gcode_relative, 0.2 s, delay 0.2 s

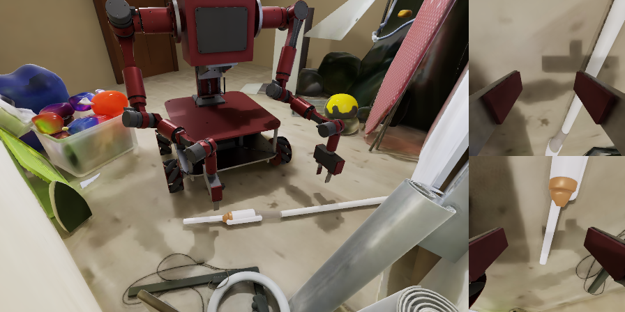R 462 -183 136, 0 0 -100, 100 -6 0, 92. L 505 389 130, 0 0 -100, 100 -4 0, 61. Base. Camera 1173 -370 873, -77 31 -56, 37 93 0

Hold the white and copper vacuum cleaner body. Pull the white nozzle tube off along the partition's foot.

T2 G91 G1 X0.0 Y0.0 Z0.0 A0.0 B0.0 C0.0 S60.1
M100 (base) 3.2 9.1 -0.4
